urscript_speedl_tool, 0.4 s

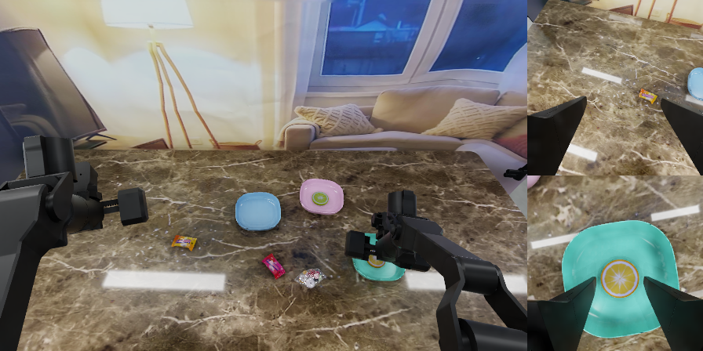R 300 690 366, 8 94 32, 97 -1 -22, 56. L -306 471 333, -15 81 56, 97 1 25, 86. Camera 722, 1 73 69, 100 -1 0

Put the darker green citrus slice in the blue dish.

speedl(in_tool([0.188, 0.066, -0.049, -0.04, 0.06, 0.14]), a=5) # right
rq_move(56) # right
speedl(in_tool([0.000, 0.000, 0.000, 0.00, 0.00, 0.00]), a=5) # left
rq_move(0) # left
